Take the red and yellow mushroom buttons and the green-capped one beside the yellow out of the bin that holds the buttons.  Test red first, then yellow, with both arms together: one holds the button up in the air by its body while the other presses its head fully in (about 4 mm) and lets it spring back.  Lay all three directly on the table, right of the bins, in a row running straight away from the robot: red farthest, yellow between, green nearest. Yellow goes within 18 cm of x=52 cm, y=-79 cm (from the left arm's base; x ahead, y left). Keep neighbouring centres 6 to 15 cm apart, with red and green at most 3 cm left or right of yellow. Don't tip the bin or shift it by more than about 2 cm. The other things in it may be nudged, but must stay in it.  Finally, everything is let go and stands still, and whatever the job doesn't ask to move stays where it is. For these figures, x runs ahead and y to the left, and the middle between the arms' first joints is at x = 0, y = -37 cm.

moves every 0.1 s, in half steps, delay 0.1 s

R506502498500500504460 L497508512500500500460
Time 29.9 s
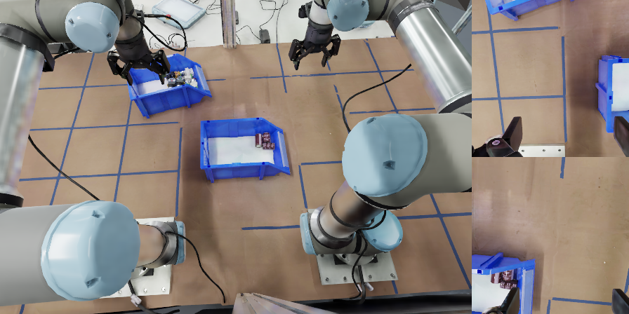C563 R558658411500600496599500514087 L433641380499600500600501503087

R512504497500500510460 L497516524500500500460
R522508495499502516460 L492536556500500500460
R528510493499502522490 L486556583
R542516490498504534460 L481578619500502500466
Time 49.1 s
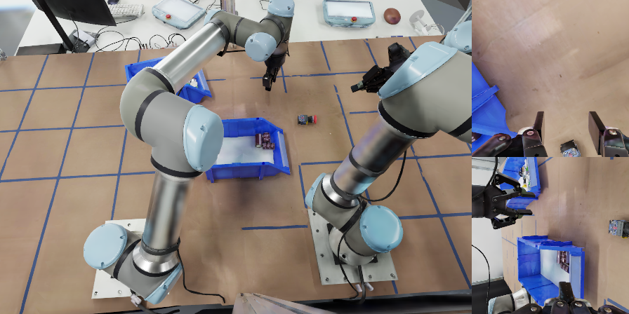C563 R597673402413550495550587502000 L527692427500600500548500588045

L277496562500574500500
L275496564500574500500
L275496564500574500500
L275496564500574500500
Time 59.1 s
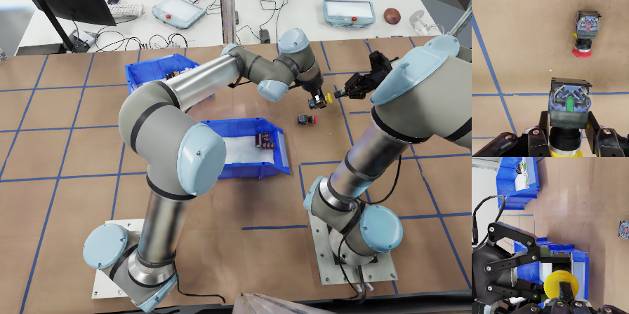C563 R585680401413550495550587502000 L576689401550587503495500600038

L504504498
hold
hold
hold
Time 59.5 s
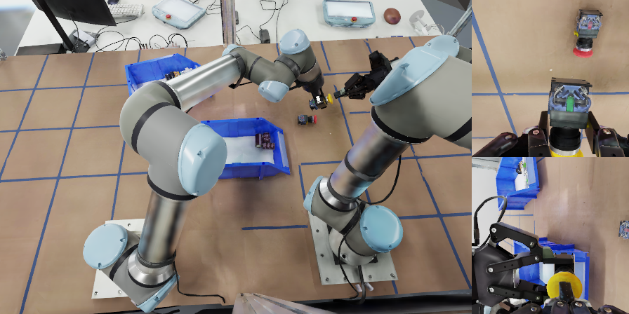C563 R584680401413550495550587502000 L577689401550587503495500600038

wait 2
R498502500
R496504498
R494506498
R492508496
R490508496
R490508496
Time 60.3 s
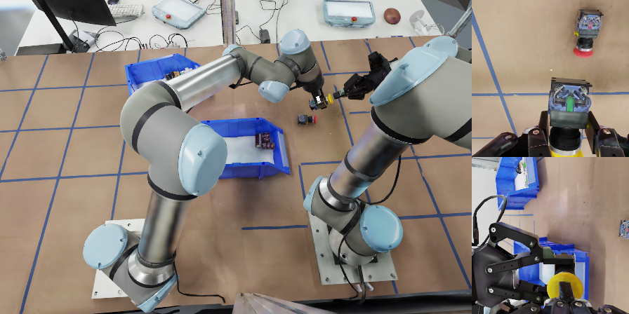C563 R584681401413550495550587502000 L577689401550587503495500600038

R490508496
R490508498
R490508498
R490506500
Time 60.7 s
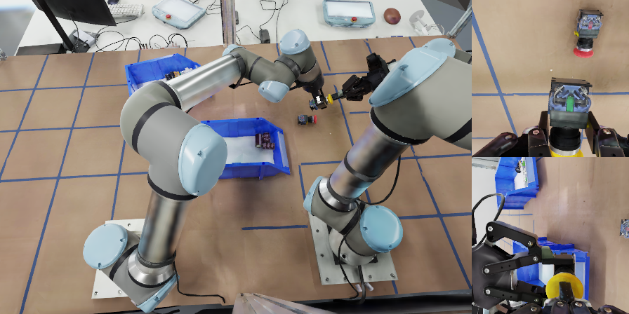C563 R583682400413550495550587502000 L577689401550587503495500600038

R488506497
R488508497
R488508497
R488508497
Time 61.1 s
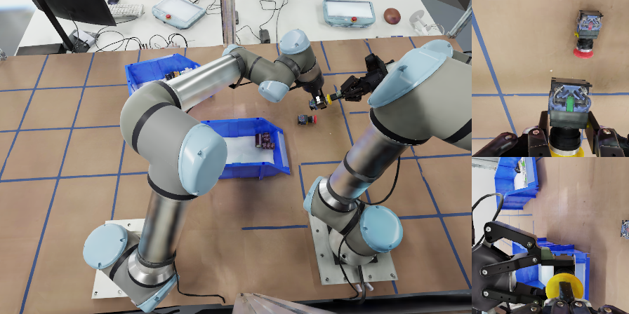C563 R582682400414550496550587502000 L576689401549587503495500600038

R488508497
R500500500 L502496500
R500500500 L504496498
R502498500 L504494498
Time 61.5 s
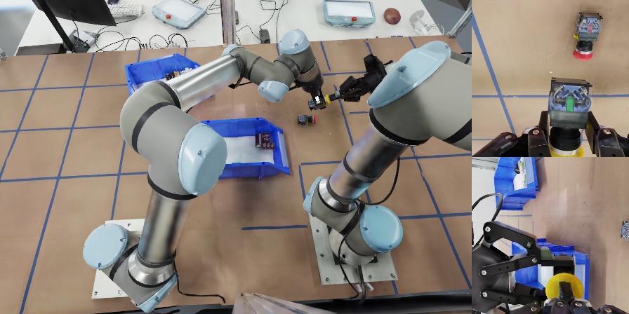C563 R581683400414550496550586502000 L576690401549587503494500600038

L504494498
L504496498
L504496498
L502496498
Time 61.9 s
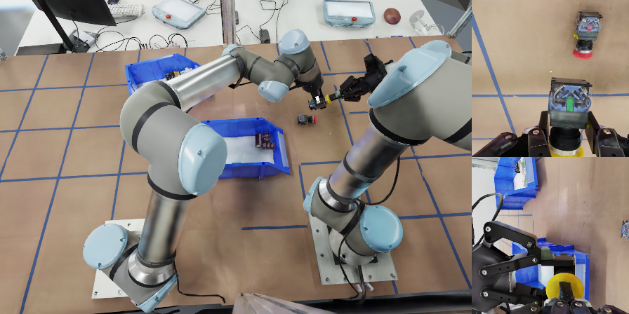C563 R581682400414550496550587502000 L576690401549587503495500600038

R510496500 L502496498
R520490501 L502496498
R546474502500500500540 L502496498
R568460503500500500540 L502496498
R582450506500500500540 L502510494500500506490
R588446506500500500540 L500524490499500512490
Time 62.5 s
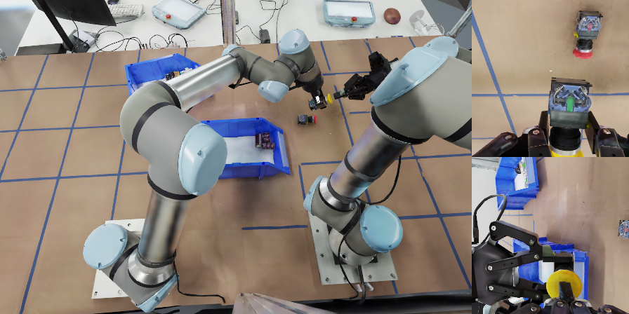C563 R586680401414550496550587502007 L576689401550587503495500600038

R576452505500500502540 L499566478499500530490
R562462505500500502540 L497606468498500546490
R542474504500500502540 L494652456497500566490
R526486503500500500540 L492682446496500580490
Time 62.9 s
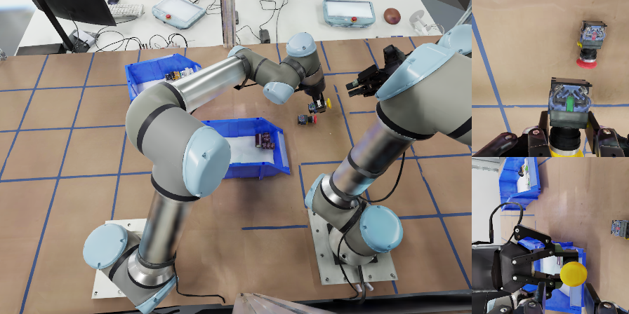C563 R595674401413550496550587502046 L576695399540591503495500600038

R514492501500500500534 L492692448497500576490
R508496500500500500519 L492692452497500568490
R504498500500500500508 L494666466498502548490
R502500500500500500507 L495640478499502532490
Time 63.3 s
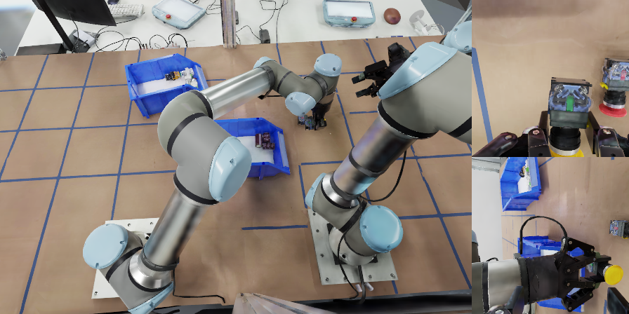C563 R597672402413550496550587502083 L576717393511599501495499600038

L497604486497500518490
L498576492498500510490
L500550496
L500532498
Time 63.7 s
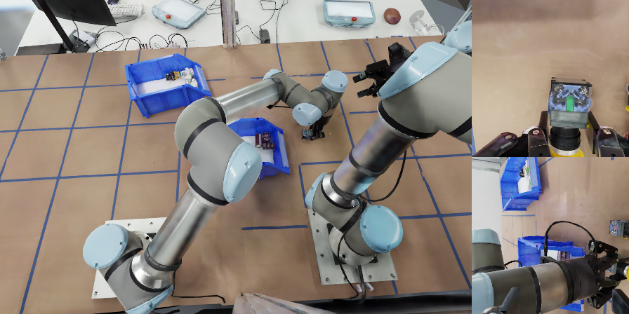C563 R597672402413550496550587502087 L575731391501600500495500600038

L500520498500500502514
L500512500500500502512
L500508500500500502512
L500508498500500500512
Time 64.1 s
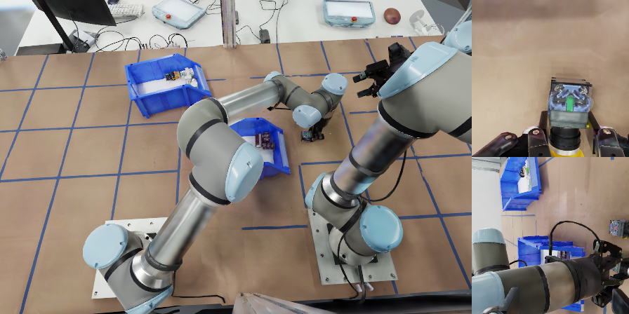C563 R597672402413550496550587502087 L575733391500600500495500600038

L500506498500500500512
L500506498
L500504498
hold
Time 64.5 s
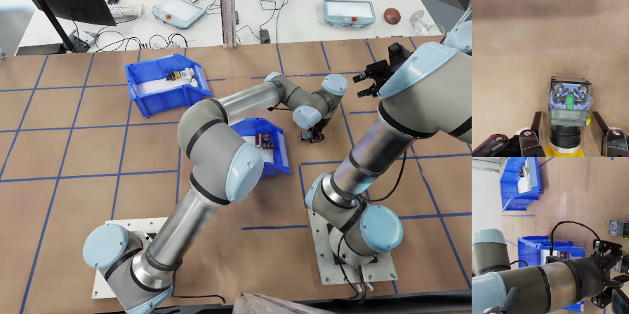C563 R597673402413550496550587502087 L575733391500600500495500600049

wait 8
L500484502
L500468500
L500424502
L500380502
